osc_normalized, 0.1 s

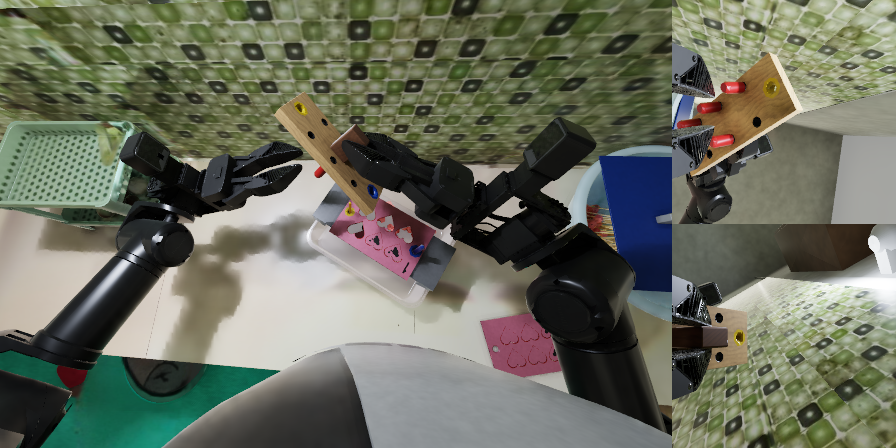R 336 51 307, 42 89 17, 82 -29 -50, 18. L 334 139 261, 14 -93 34, -98 -8 18, 24. Camera 144 44 607, 26 8 -96, 6 -100 -6

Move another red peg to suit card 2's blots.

[0.000, 0.000, 0.000, 0.000, 0.000, 0.000, 1.00, 0.025, 0.012, -0.001, 0.000, 0.000, 0.000, 0.40]
